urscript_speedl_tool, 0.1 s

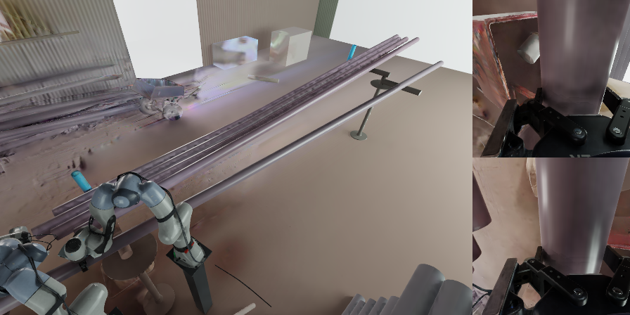R -937 1406 620, -35 92 17, 56 36 -75, 88. L -1158 1402 465, 32 61 -73, 39 -78 -48, 88. Camera 1242, 0 67 75, 100 0 0

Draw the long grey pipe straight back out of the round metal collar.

speedl(in_tool([0.005, -0.002, -0.005, 0.01, -0.02, -0.02]), a=5) # right
rq_move(11) # right
speedl(in_tool([-0.001, -0.003, -0.003, 0.00, 0.00, 0.00]), a=5) # left
rq_move(11) # left
